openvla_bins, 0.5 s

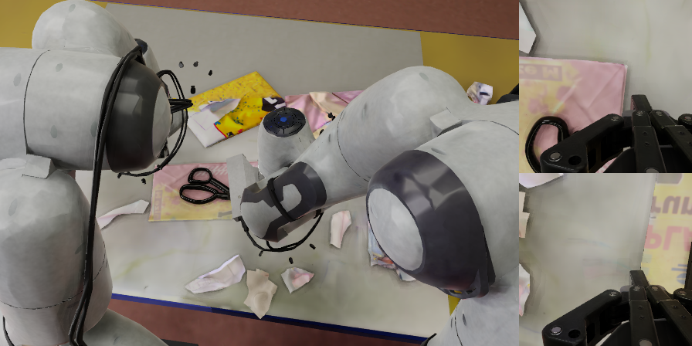R 43 94 1023, 1 53 85, -12 -84 52, 0. L -228 -51 1093, 0 49 87, -11 -87 49, 1. Camera 968, 0 -51 -86

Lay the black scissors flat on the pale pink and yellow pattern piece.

128 135 140 128 127 128 0 129 135 141 128 127 128 0
